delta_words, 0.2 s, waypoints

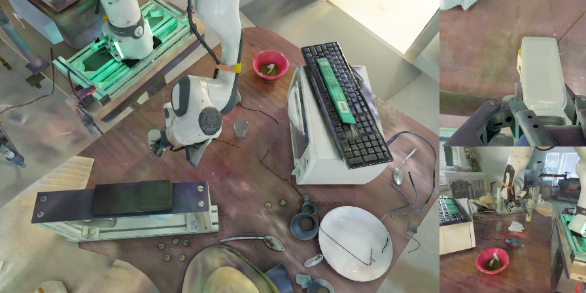R -224 893 476, -57 78 25, -40 1 -92, 43. Camera 965, -1 89 45, 100 1 0

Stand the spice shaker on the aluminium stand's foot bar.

R left 1 up 31 tipaway 0 close 40
